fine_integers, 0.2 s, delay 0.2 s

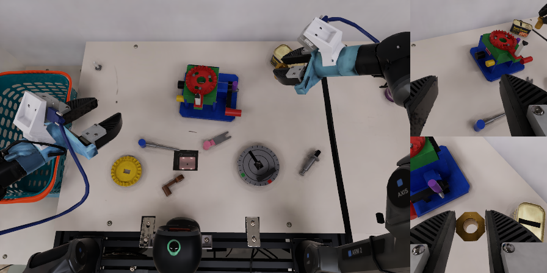R 457 -217 146, 39 58 -72, 82 -57 -1, 33. L 313 201 194, 70 -56 -45, -53 -82 19, 69. Camera 109 -27 685, 29 1 -96, 1 -100 -1
45743,-21680,14593,-23237,-12200,-9330,3303,31274,20141,19424,22862,-5327,13038,6861

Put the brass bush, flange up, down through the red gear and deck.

45333,-15898,18111,-22688,-12912,-9165,0,31263,20117,19426,22854,-5335,13031,6940
